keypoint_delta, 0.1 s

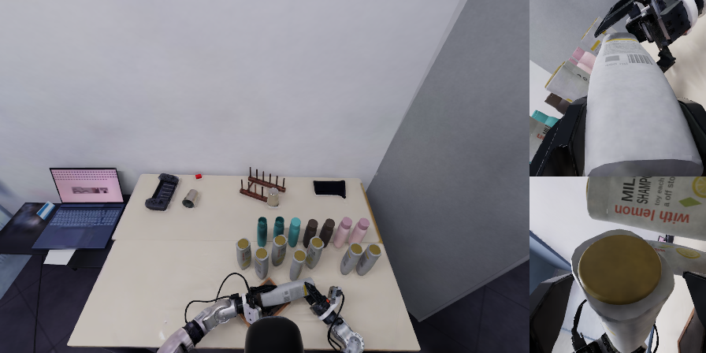R 153 880 323, -65 -26 72, -9 96 26, 81. L 51 877 291, 96 4 27, 15 75 -64, 51. Camera 1009, 1 72 69, 100 -2 0

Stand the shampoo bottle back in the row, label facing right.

R499503503502496502502505504 L500502500498459510503541483
